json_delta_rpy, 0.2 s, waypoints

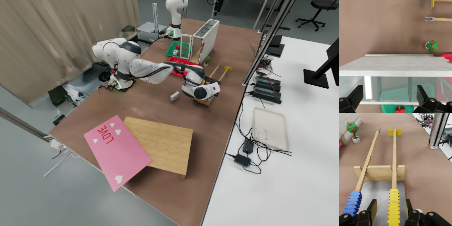R 748 -343 106, 6 78 -62, 100 -8 0, 50. L 519 291 403, -1 1 -100, -4 -100 -1, 87. Camera 846 -1158 864, -30 51 -81, 87 48 -2

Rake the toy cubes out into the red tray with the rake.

{"right": {"position": {"x": 1.1, "y": 9.8, "z": -17.8}}, "left": {"position": {"x": 0.0, "y": 0.2, "z": 0.0}}}
